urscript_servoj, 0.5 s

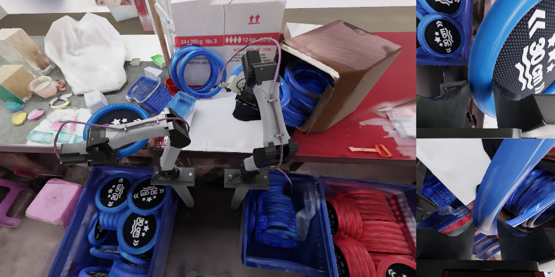R joints 12 73 100 -93 8 -55, 221 -197 303, 42 -6 -90, 81 -41 41, 35. L joints 110 65 68 -70 30 2, 8 408 208, 35 49 -80, 89 8 44, 37. Camera -299 -40 866, 52 6 -85, 5 -100 -4
servoj([0.2100, 1.2758, 1.7398, -1.6146, 0.1475, -0.9514]) # right
rq_move(153) # right
servoj([1.9251, 1.1294, 1.1870, -1.2255, 0.5216, 0.0415]) # left
rq_move(148) # left

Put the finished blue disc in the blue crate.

servoj([0.2350, 1.2890, 1.8442, -1.6291, -0.2387, -0.6891]) # right
rq_move(255) # right
servoj([2.2795, 1.4371, 1.1666, -1.0117, 0.5860, 0.1951]) # left
rq_move(255) # left
